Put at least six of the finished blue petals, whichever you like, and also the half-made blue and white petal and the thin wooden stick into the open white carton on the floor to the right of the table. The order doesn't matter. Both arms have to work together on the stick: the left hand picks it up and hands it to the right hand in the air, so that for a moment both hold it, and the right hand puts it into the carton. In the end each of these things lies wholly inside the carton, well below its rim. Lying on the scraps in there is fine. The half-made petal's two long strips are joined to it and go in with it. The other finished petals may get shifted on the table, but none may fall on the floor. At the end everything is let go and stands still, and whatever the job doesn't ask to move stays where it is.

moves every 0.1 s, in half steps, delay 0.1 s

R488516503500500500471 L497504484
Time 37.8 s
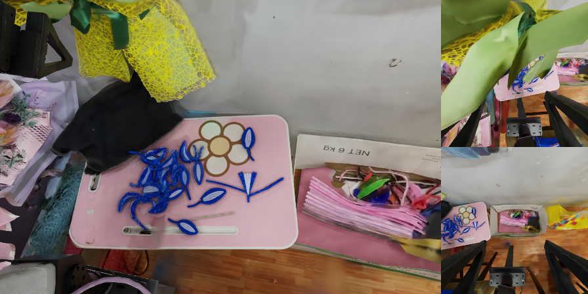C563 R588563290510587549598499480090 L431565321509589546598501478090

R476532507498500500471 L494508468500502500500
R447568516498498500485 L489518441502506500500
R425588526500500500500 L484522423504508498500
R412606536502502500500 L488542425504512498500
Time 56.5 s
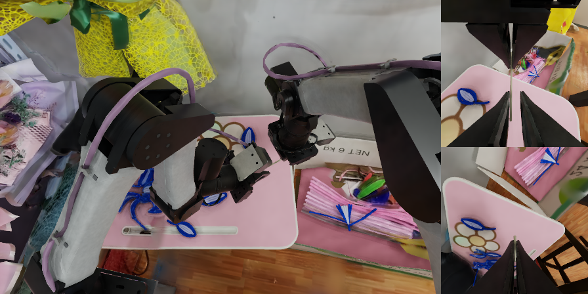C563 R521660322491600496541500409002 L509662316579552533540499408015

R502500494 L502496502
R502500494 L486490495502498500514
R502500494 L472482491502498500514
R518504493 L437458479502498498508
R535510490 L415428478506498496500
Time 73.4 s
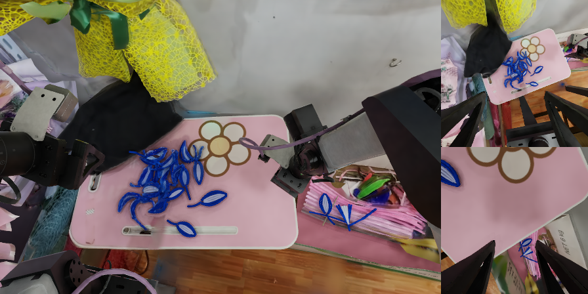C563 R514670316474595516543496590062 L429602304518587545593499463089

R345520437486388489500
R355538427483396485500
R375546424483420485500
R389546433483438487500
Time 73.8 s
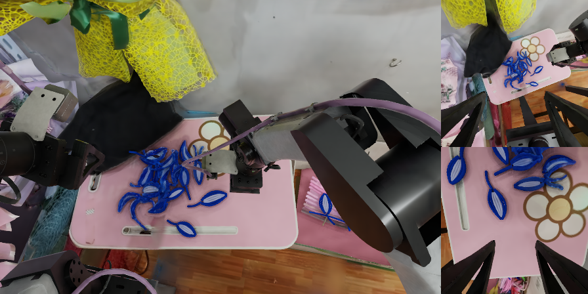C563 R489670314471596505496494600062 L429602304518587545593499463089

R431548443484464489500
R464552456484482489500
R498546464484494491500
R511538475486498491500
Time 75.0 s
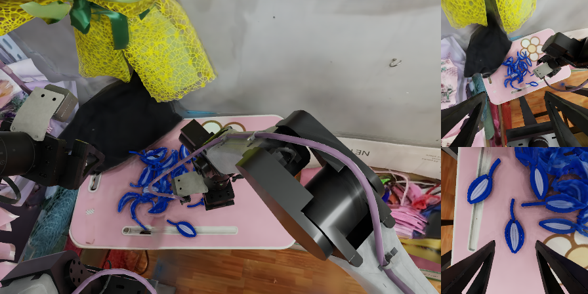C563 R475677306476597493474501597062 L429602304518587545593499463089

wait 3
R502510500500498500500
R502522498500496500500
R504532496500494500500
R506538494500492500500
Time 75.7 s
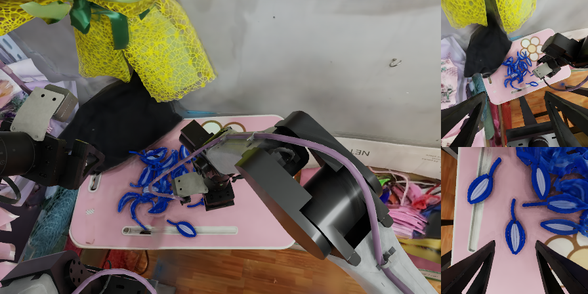C563 R475680305477597491474502596062 L429602304518587545593499463089

R502536498502494502500
R498530504504494502500
R498524506
R500520504502498502500
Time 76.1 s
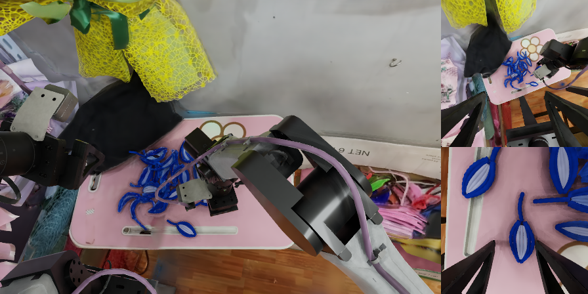C563 R476685303478597490471504596062 L429602304518587545593499463089

R504522500
R508528496498498498500
R512532493
R514536491
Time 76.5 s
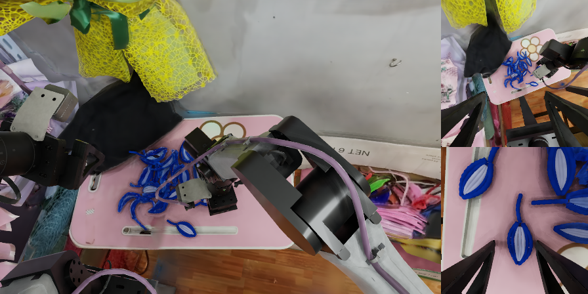C563 R475685304477597490471503596062 L429602304518587545593499463089

R517534489498498496495
R517532489498500496495
R512526491498500496494
R512520491498500496494
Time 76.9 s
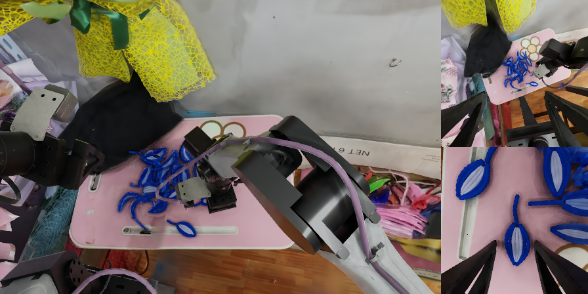C563 R475685305477597491471502596057 L429602304518587545593499463089

R512520491498498496494
R512520491498500496494
R513520489498500496494
R513520489498500496494
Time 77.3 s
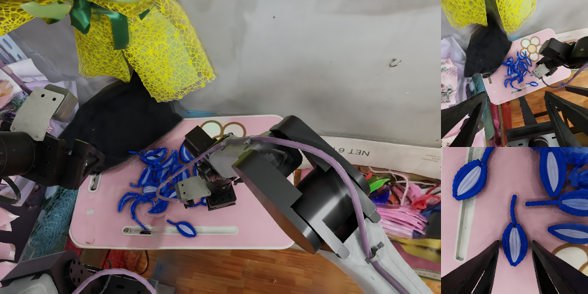C563 R475685306476597492471501596047 L429602304518587545593499463089

R515520489498500496494
R515520487496500496494
R517520487496500494494
R517518485496500494494
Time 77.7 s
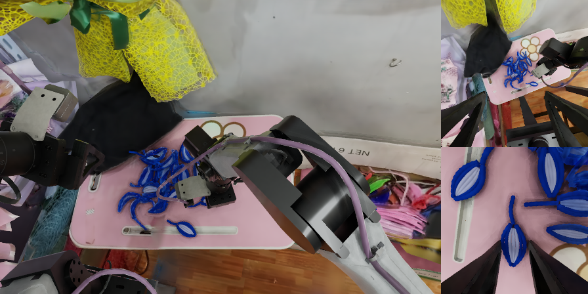C563 R475685306475597492471501596039 L429602304518587545593499463089

R517520487496500494494
R517518487496500494494
R517518487496500494494
R517518487496500494495
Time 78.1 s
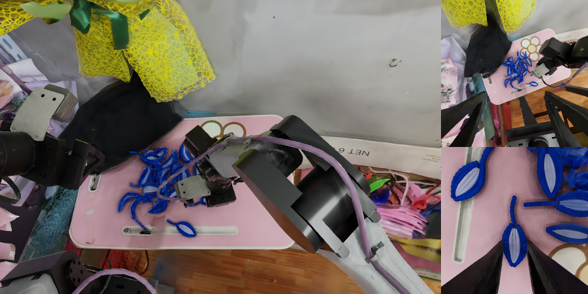C563 R475685306475596492471501596035 L429602304518587545593499463089

R510490492498500496495
R504460500500500496507
R550436500
R594412500
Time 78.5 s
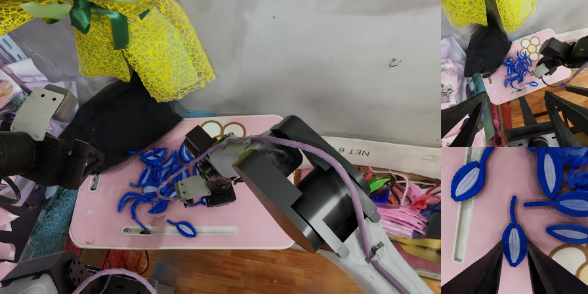C563 R476685305476597491471502596035 L429602304518587545593499463089

R638410509502518500500
R644412541510536510500
R642428553517554517500
R634446554519564519500
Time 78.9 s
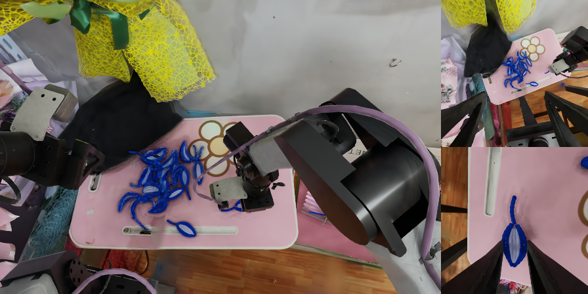C563 R505678300479597487488510599035 L429602304518587545593499463089

R628456552523576521500
R627458560525584521500
R631462566529590521500
R635466574531594519500
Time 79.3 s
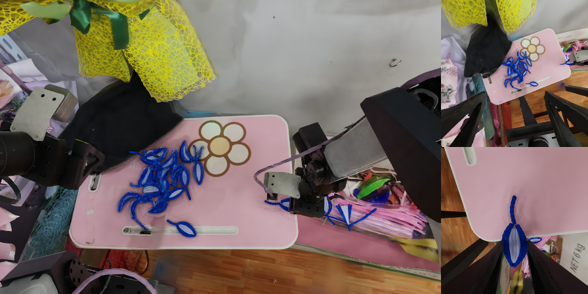C563 R529678298474597496524511596035 L429602304518587545593499463089

R637486577533592516500
R637504577533590512500
R629536574534580510500
R623570562530574507500
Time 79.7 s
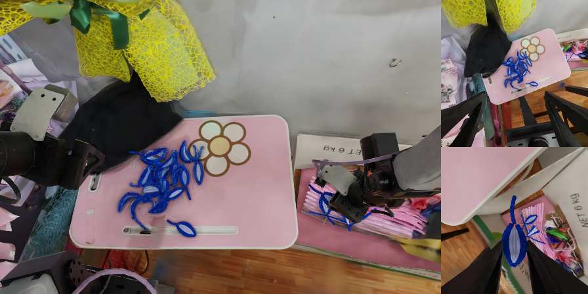C563 R556682302474595518571506570035 L429602304518587545593499463089

R602602549526556505500
R588614554526540501500
R565622571528520499500
R553626575530510497500
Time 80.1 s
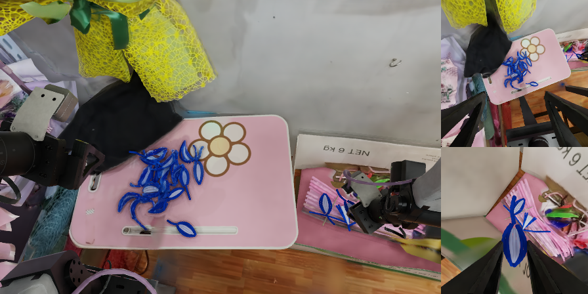C563 R570706299478594525587508549035 L429602304518587545593499463089

R533620566526502497500
R520614551522498497500
R512578547518498497500
R512548545516498497500
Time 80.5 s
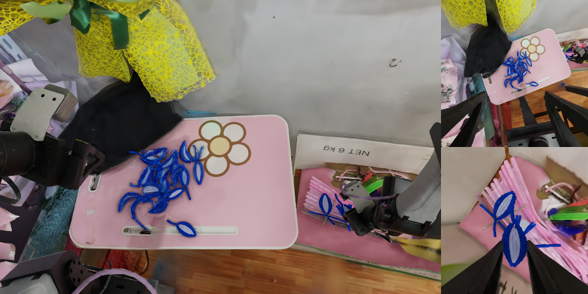C563 R573727302479593529588505547035 L429602304518587545593499463089

R512510549516498497514
R512492545514498499514
R510484539514498499509
R508482536512498499500
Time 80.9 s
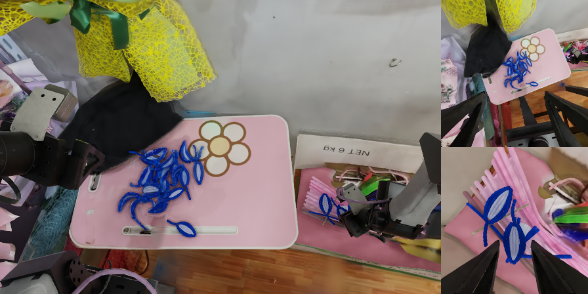C563 R573733303479593530588504548048 L429602304518587545593499463089

R508484534512498499500
R508484532512498499500
R508484532510500498500
R509486528508500498500
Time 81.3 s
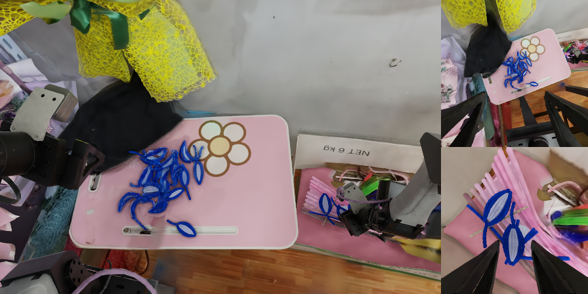C563 R573732304478592532587503548048 L429602304518587545593499463089

R507486524506500498500
R507488520
R505488516
R505490514
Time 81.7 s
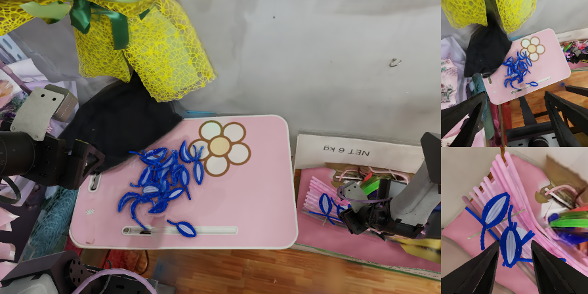C563 R573732306479592534587503549048 L429602304518587545593499463089

R504492510
R502496504
hold
R498502496
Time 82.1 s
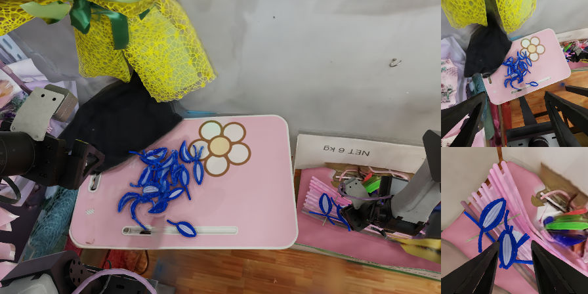C563 R574730308479591535587501549048 L429602304518587545593499463089

R498502496
R498502496
R498502496
R498502496
R500502496
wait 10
R498482498
R498462498
R498410502
R499368512
R491336520506500498500
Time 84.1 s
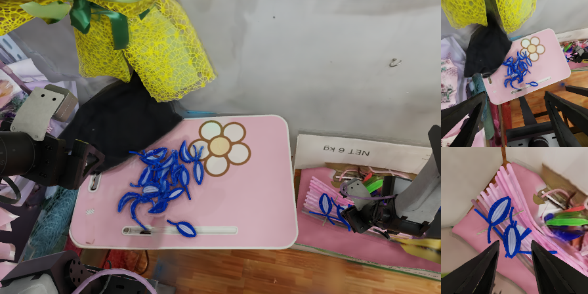C563 R573720304478592532587504548048 L429602304518587545593499463089

R481330523508500498500
R457340510504496498500
R434352497498490498500
R405374481492486496500
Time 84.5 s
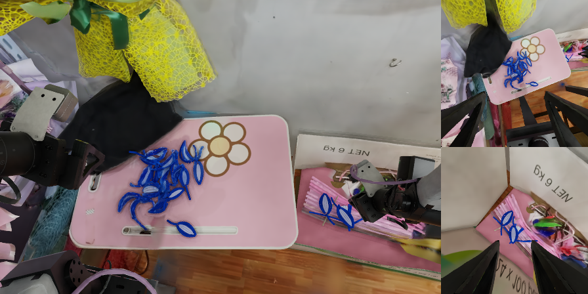C563 R568691307478591536585500552048 L429602304518587545593499463089

R387390471488484495500
R369418466488484495500
R360440459486484493500
R354468455484484491500
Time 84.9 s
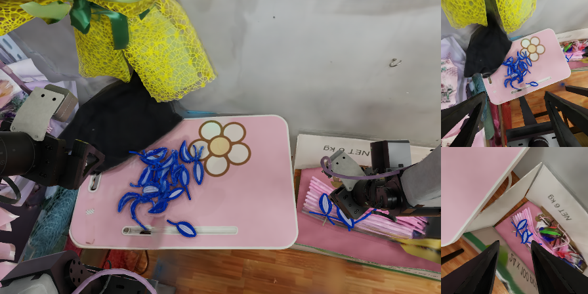C563 R549675305474591532577499563048 L429602304518587545593499463089

R352482455484484489500
R352494459486484489500
R351496471490486490500
R349496477494486490500
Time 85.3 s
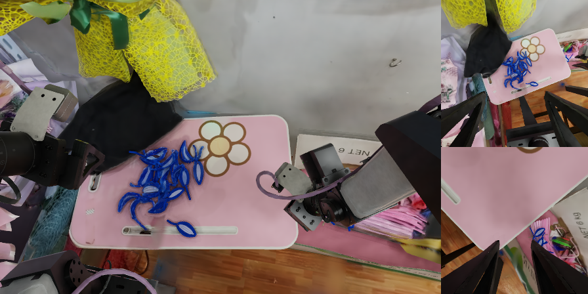C563 R519672296473594520563501578048 L429602304518587545593499463089

R349502473493486488500
R356514463491488486500
R362524455489488483500
R366530454489490481500
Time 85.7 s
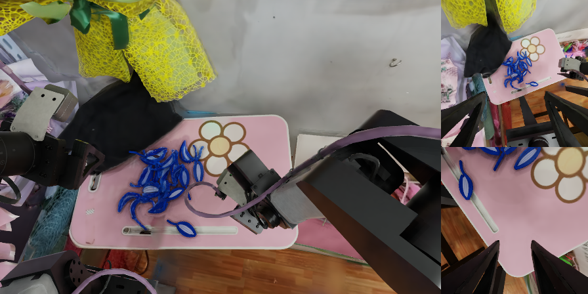C563 R490669293471594516551501586048 L429602304518587545593499463089

R364530456491490484500
R374534460493494484500
R386538463495498484500
R429544471495504486500
